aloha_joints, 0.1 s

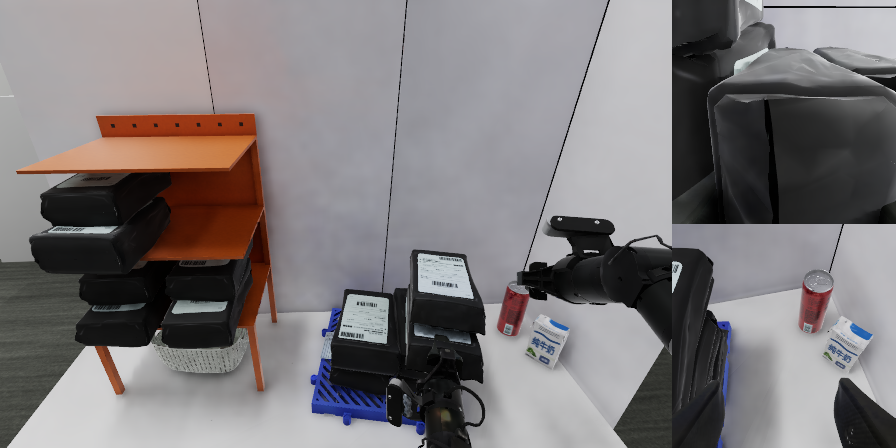R joints -11 69 -70 -1 43 0, 357 -381 340, 77 -16 -62, -20 -98 1, 55. L joints -70 146 -116 -77 -63 -27, 354 -215 188, 98 -22 -4, 3 -2 100, 57. Camera -90 -22 683, 89 -2 -45, -3 -100 -1
[-1.220, 2.547, -2.029, -1.339, -1.108, -0.471, 0.57, -0.195, 1.209, -1.228, -0.010, 0.745, -0.006, 0.55]

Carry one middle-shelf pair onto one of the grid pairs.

[-1.217, 2.565, -2.019, -1.326, -1.132, -0.484, 0.86, -0.195, 1.209, -1.228, -0.010, 0.745, -0.006, 0.55]
